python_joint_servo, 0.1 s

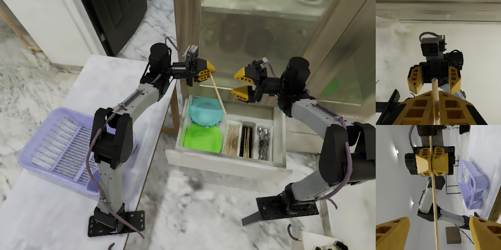R joints -1 92 56 30 -79 87, 366 -148 273, 19 98 -1, -5 0 -100, 66. L joints -26 126 101 25 70 -92, 429 -72 280, -10 -100 0, 3 0 100, 3. Camera -87 43 860, 47 -2 -88, -9 -100 -2
right.servo_j([-0.013, 1.603, 0.973, 0.518, -1.383, 1.517])
right.gripper.move(0.066)
left.servo_j([-0.461, 2.194, 1.763, 0.443, 1.216, -1.610])
left.gripper.move(0.003)

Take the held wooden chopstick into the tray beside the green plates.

right.servo_j([0.028, 1.594, 0.990, 0.550, -1.333, 1.540])
right.gripper.move(0.060)
left.servo_j([-0.456, 2.193, 1.764, 0.435, 1.215, -1.607])
left.gripper.move(0.000)
